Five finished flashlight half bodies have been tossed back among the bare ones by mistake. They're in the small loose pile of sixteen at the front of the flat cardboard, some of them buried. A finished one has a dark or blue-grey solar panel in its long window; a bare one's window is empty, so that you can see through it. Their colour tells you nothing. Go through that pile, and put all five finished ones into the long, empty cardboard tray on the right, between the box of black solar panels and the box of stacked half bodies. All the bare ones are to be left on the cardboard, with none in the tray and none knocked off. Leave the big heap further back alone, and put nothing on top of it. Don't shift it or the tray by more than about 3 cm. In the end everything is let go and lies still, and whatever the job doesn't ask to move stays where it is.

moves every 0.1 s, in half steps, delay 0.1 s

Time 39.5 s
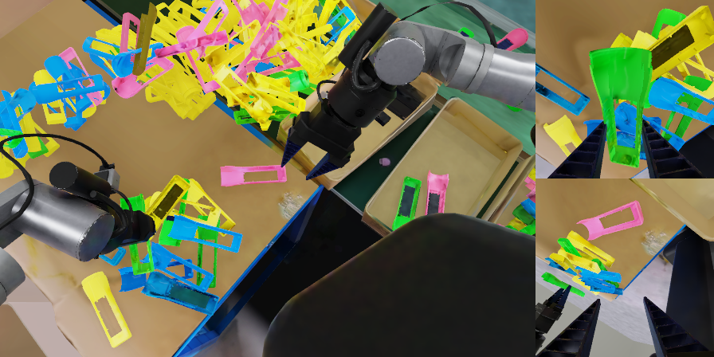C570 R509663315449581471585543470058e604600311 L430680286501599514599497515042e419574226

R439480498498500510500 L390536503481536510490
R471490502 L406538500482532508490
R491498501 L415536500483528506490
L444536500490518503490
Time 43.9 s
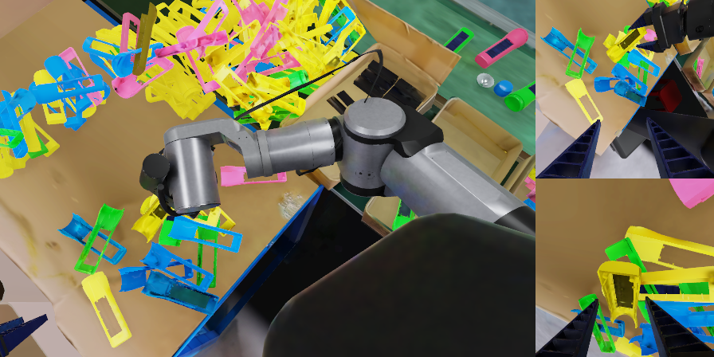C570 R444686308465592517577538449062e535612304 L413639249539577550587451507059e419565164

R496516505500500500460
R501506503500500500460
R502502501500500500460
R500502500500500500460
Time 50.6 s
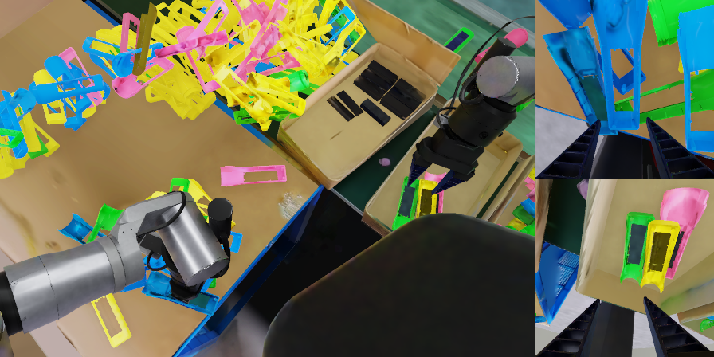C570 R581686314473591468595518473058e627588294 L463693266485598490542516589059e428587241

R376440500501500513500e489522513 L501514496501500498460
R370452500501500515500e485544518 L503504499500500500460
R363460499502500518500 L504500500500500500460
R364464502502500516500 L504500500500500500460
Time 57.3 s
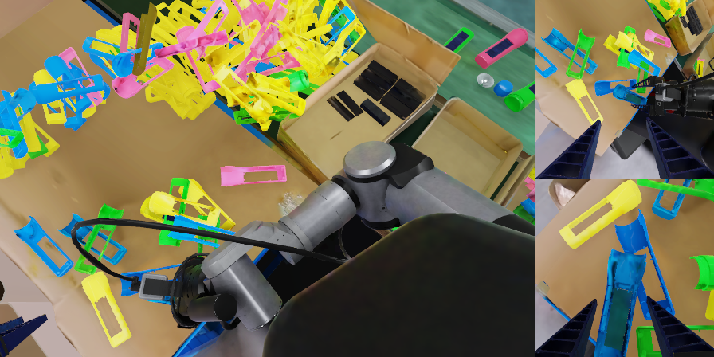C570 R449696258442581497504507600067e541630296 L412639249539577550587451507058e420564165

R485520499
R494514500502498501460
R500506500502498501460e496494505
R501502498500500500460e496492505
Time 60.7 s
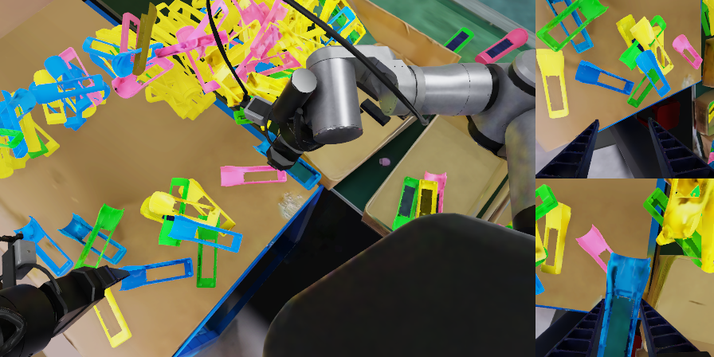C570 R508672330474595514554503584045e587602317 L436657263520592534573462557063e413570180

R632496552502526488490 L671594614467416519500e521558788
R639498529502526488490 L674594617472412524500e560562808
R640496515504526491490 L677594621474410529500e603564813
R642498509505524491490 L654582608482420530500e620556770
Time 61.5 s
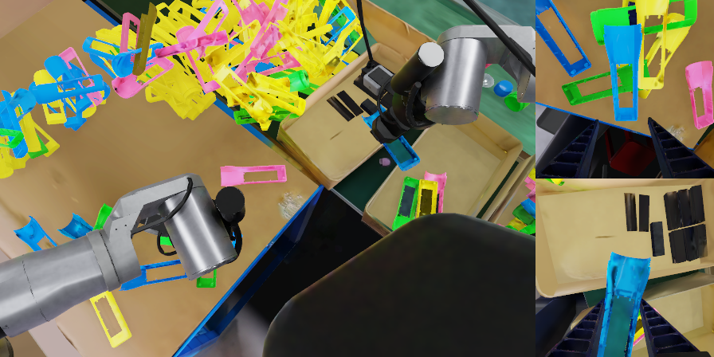C570 R566671343495596526581489558045e620576300 L473679285491599513525489596063e428584240

R648504509505524491490 L496498505
R649520508508524490490 L499498504
R649532508508526490490 L498498506
R627556503505522493490 L498498506
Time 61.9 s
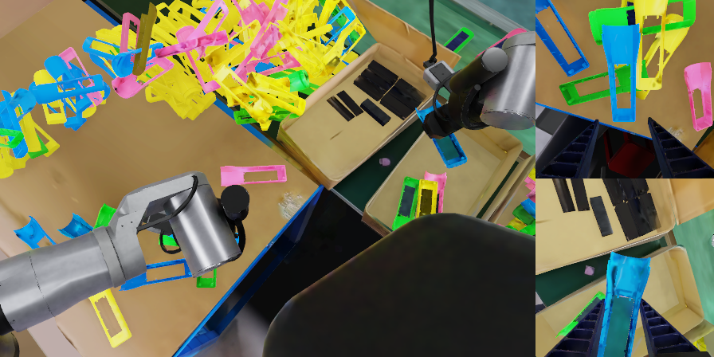C570 R595673345504595532589482542045e621560292 L473679286490599513524489596063e429584241

R613572507507518494490e506532511 L499498504
R584586500504514495490
R567590498504512495490
R551588502503510499490
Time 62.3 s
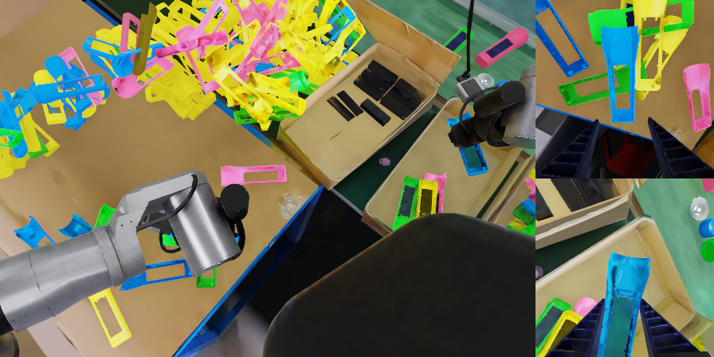C570 R616688347512593535592476530045e623566293 L473679286490599514524489596063e429584241

R549586500501508498490
R533566502503506497490
R520550499
R508540501
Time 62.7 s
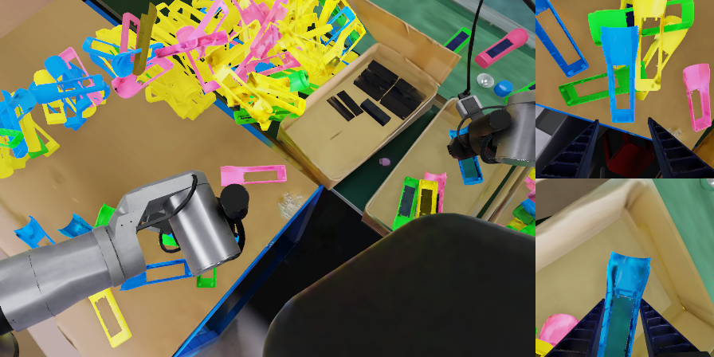C570 R623703347515592536593475525045e626580294 L473679286490599514524489596063e429584241

R504538500
R503522499500500500518
R502506501500500500518
R502500501500500500515
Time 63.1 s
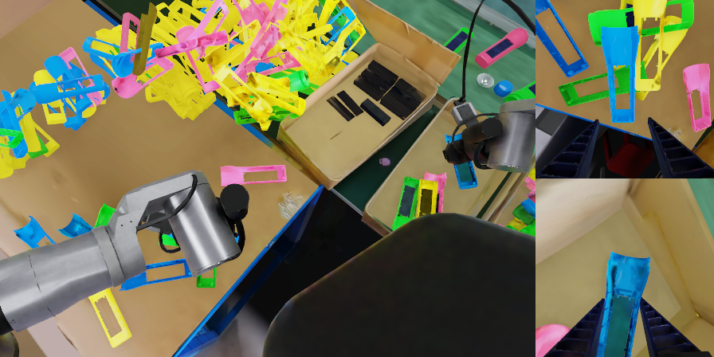C570 R624710347515592536594475524053e626587294 L473679286490599514524489596063e429584241

hold
hold
hold
hold
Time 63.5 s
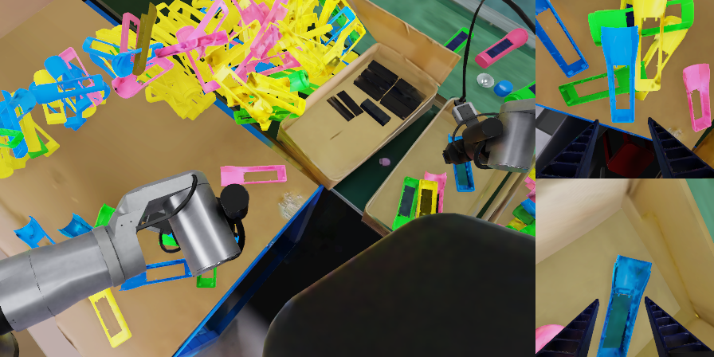C570 R624710347515592536594475525061e626586294 L473679286490599514524489596063e428584241

hold
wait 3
R495476492 L494516500507502494500
R489454483 L490534498512504485500
R462438477494498504500 L493554491506502489500
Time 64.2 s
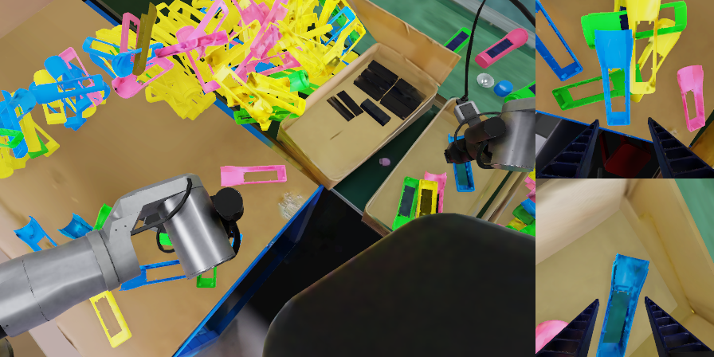C570 R624707346515592536594475524061e626583294 L471680288493598518525484596063e427585239

R435428475489496511500 L497560497502500494500
R408418482487496517500 L504548501
R394416481484496520500 L499536502
R382420483484496520500 L503528503
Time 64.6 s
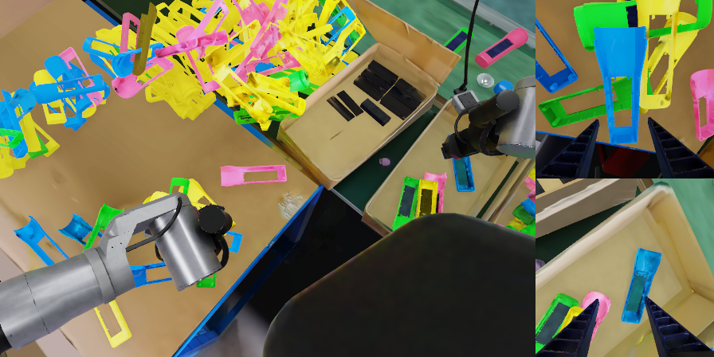C570 R610691341507596528595485527061e624568293 L470690288497598521524481595063e424591236

R380424482484496520500 L501528503
R372440481481494523500 L503518499498500499460
R370454481480496524500 L503508497498500499460
R364464480480496524500 L503504497500502500460
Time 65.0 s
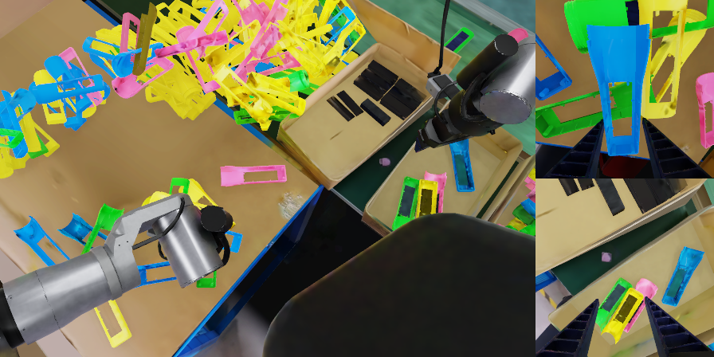C570 R585677336492599513596504529061e622563293 L470694289497598521524481595045e425594237

R364466480480496524500 L503502497500500500460
R362468480479496526500 L503480499500500500460
R364468480480498524500 L500456500501500498460
R362468480480498524500e473606537 L474436524507492498490
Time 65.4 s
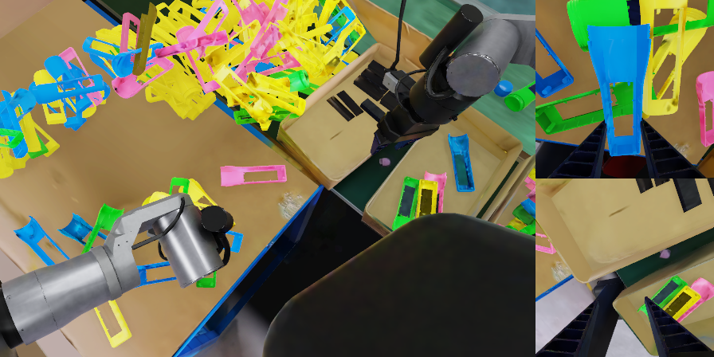C570 R557671331474597497592526529061e620577299 L470692288497598520524481595042e425592236

R362468480479496526500e460606538 L448432540511484498490
R364468480479498526500 L422444560517478496490
R365468478479498526500 L405458575519472494490
R376472478483498523500 L393470579522468493490
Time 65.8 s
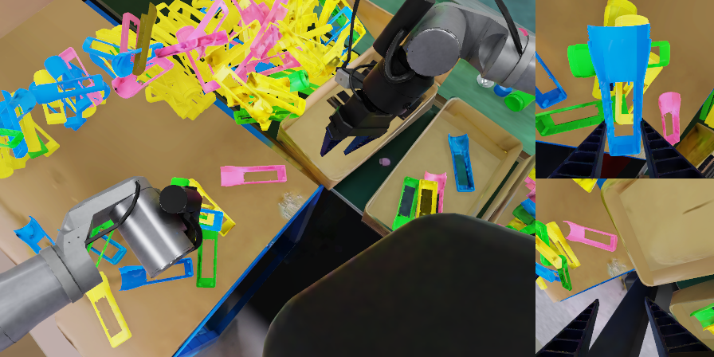C570 R528665326457588482585547525061e612595307 L458679298496596529512472595042e420586231

R390476480482498519500 L393478579523468491490
R418482484486498514500 L395500573521470491490
R443488491489500511500e460532508 L402514572519472490490
R474494496496500505500e480522503 L416538558514476490490
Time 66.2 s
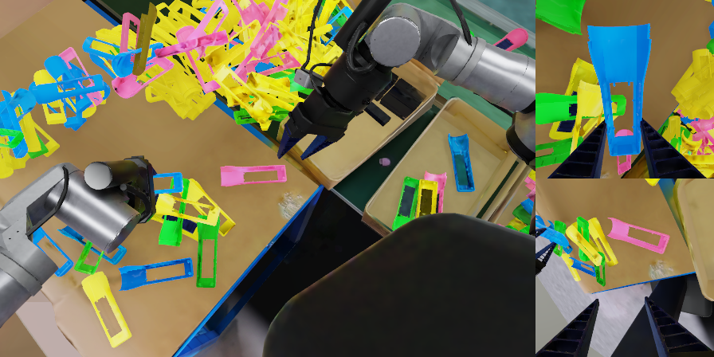C570 R508660322446579471578560520061e600604312 L436676315494590543490457590042e418588226

R491498501 L429550552514480492490
L439558541512482492490
L443554538512482492490
L461546524506488496490e519532518
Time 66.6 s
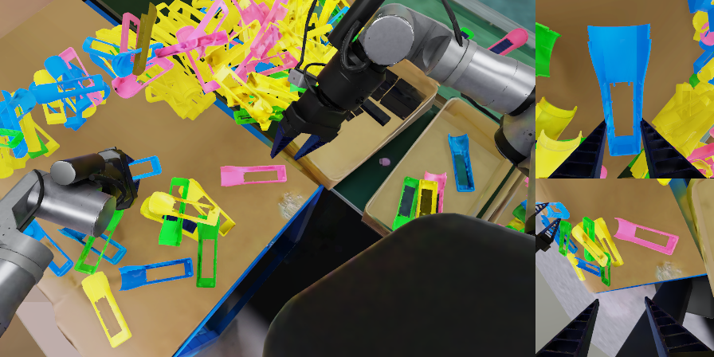C570 R506660322445578471577561520061e598606312 L422686326493586551475449582042e420597229

L479540511503494499490e515522516
L492534505
L497536501
L501524498501500498518
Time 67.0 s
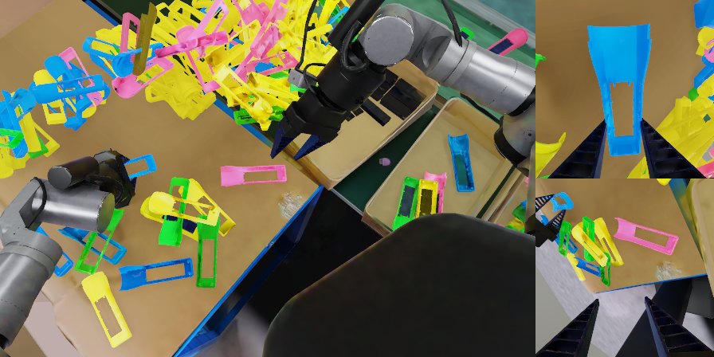C570 R506660322445578471577561520061e598607312 L418694328492584553472447580042e423602231

L503508499501500498518
L500500500500498500515
hold
hold
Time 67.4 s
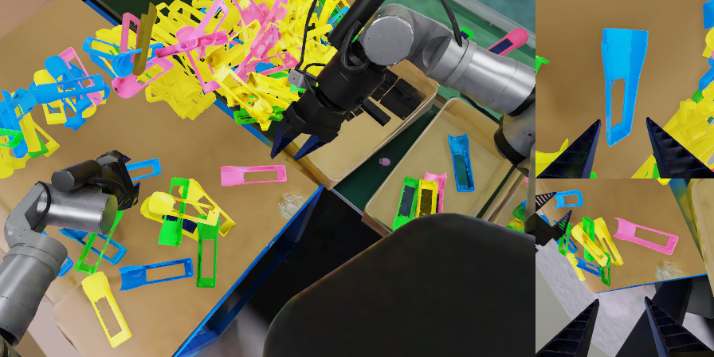C570 R506660322445578471577561520061e598607312 L418696328492584553471447580058e424604232

hold
hold
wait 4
L502482488
L506462474
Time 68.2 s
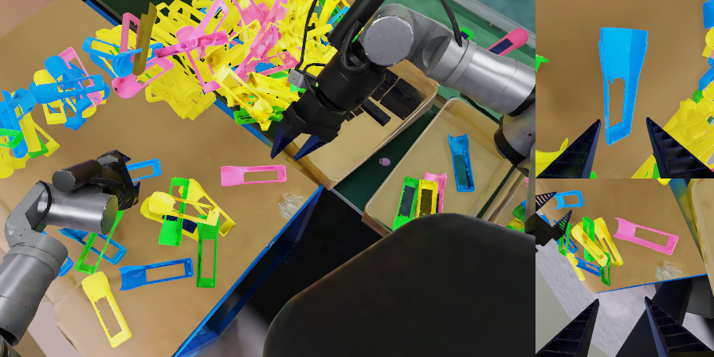C570 R506660322445578471577561520061e598607312 L418695328492584553471447580058e423603231

L522436465496508505500
L542422463490512509500
L571422459485520516500
L591434451481528523500
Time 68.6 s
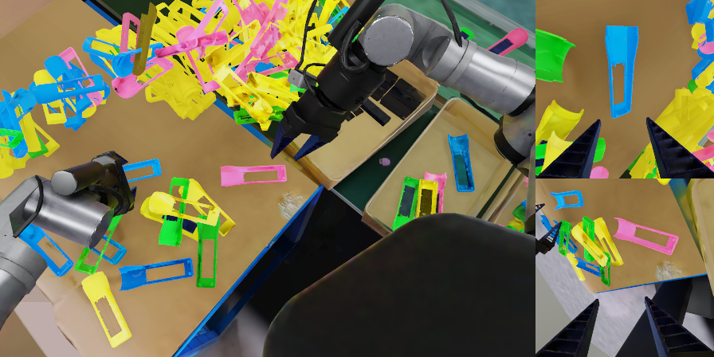C570 R506660322445578471577561520061e598607312 L423682320490587549477450584058e418592227

L610472441476534525500
L616502437473536526500
L612518438473534522500
L597514447476530519500
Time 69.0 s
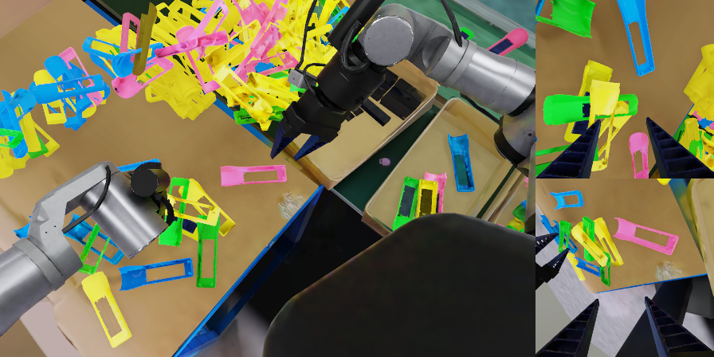C570 R506660322445578471577561520061e598607312 L444677308484592536506465593058e421584232

L569512460482522514500
L551510472488516508500
L521504484494506504500
L508502495
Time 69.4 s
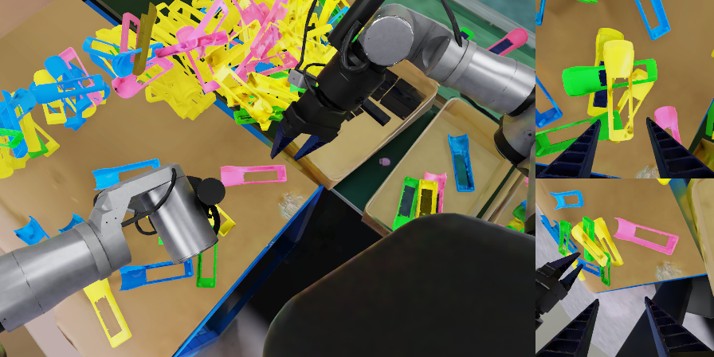C570 R506660322445578471577561520061e598607312 L458680301480594528522477595058e427583240

hold
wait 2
L494510500497502490500
L489520502495504479500
L481540510497500480500
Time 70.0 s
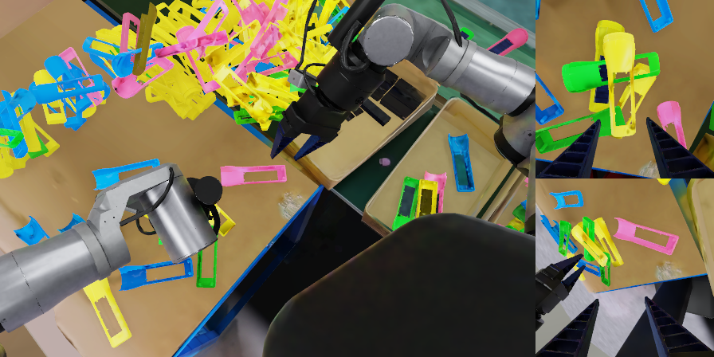C570 R506660322445578471577561520061e598607312 L458681300485595526524478595058e427584239

L485556516499500485500
L492552510498500493500
L493538506
L499530508
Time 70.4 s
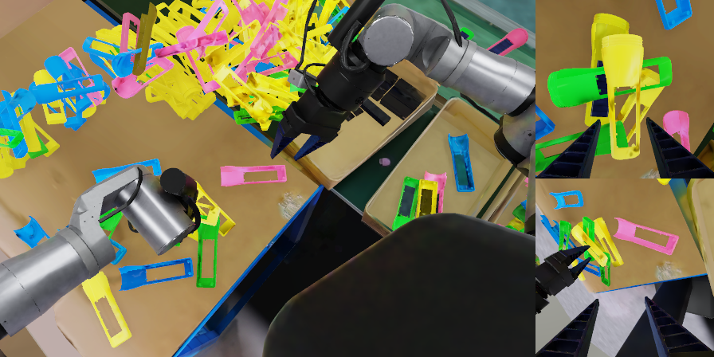C570 R506660322445578471577561520061e598607312 L455690302493597525522477595058e425590237

L497530507
L499518504500500500460
L499506502500500500460
L499502502501500498460
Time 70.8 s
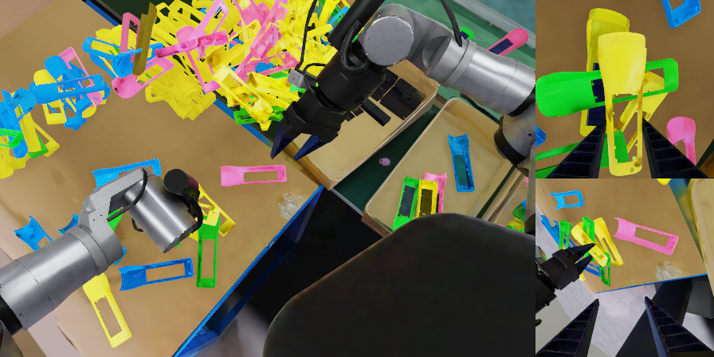C570 R506660322445578471577561520061e598607312 L455694304493597525522477595043e426593238

L500502500501500498460
L500502500500500500460
L500502500500500500460
L499476497
L498452493500496500490
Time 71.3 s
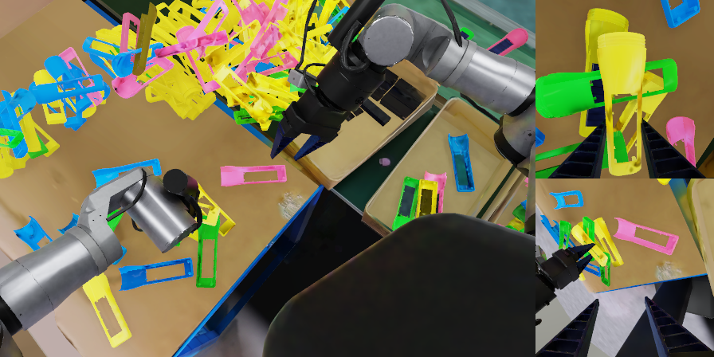C570 R506660322445578471577561520061e598607312 L455694303493597525522477595042e426592238

L489448462499480502490
L480458428497464501490
L473482398497454503490
L470498388498450506490
